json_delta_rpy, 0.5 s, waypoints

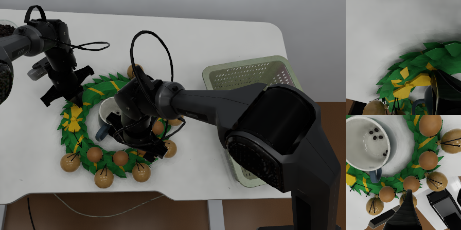R 247 -13 132, -1 2 -100, -58 -81 -1, 68. L 402 139 45, -19 -22 -96, 65 -76 4, 0. Camera 5 0 850, 41 -13 -90, -5 -99 12

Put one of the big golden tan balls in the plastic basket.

{"right": {"position": {"x": -8.2, "y": 157.2, "z": -30.1}, "rotation": {"roll": 4.2, "pitch": -0.3, "yaw": -7.0}, "grip": 0.69}, "left": {"position": {"x": -7.3, "y": 3.8, "z": -11.2}, "rotation": {"roll": 0.7, "pitch": 1.0, "yaw": -0.5}}}
